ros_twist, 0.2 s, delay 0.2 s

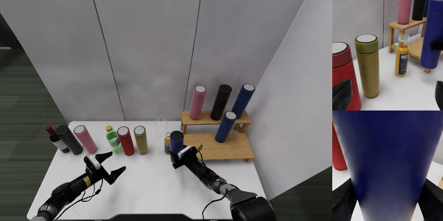R 375 -114 186, 75 60 -29, 62 -78 -1, 63. L 285 158 238, 70 -66 -28, -68 -73 3, 94. Camera -48 -63 962, 66 0 -75, 1 -100 1

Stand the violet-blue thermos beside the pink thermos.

right_twist: {linear: {x: -0.096, y: 0.159, z: -0.052}, angular: {x: 0.01, y: 0.01, z: 0.64}}
right_gripper: {position: 0.052}
left_twist: {linear: {x: -0.010, y: -0.157, z: -0.008}, angular: {x: -0.06, y: -0.02, z: -0.58}}
left_gripper: {position: 0.095}
